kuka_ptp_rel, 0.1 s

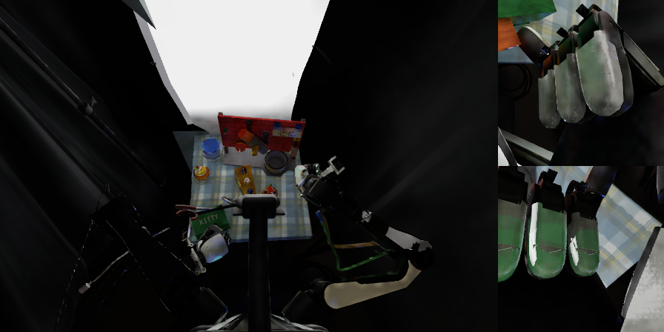R joints 13 -44 32 -19 -75 -106, 371 -265 205, -9 -66 -74, -59 -57 58, 31, tips 49 107 69, 59 57 79, 27 85 -5, 45 78 -12, 57 81 -32. L joints 97 -56 23 9 -77 153, 218 157 53, 36 -3 -93, 30 -94 15, 26, tips 37 -99 72, 40 -51 79, 18 -76 6, 34 -76 -8, 48 -75 -21. Camera -30 3 1076, 47 2 -88, 1 -100 -1

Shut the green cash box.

R: GRIP(36.8)
L: PTP_REL {A1 0.28, A2 -2.14, A3 0.85, A4 -0.18, A5 -0.54, A6 2.89}
L: GRIP(17.1)
